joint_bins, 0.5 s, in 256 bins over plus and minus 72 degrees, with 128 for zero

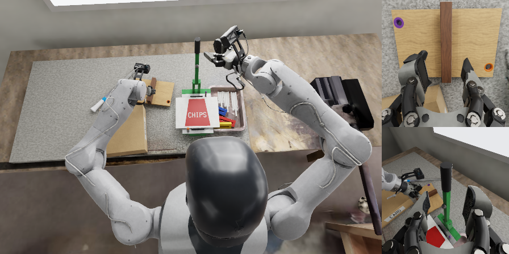R joints -132 51 154 -86 33 -7 15, 594 -43 377, 65 74 -18, 74 -67 -8, 54. L joints -3 -46 -13 -79 7 21 -67, 604 248 83, 49 -9 -87, -20 -98 0, 50. Camera 57 57 1015, 34 -1 -94, -6 -100 -1

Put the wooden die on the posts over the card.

128 128 128 128 128 128 128 116 130 124 129 133 129 127 131 106
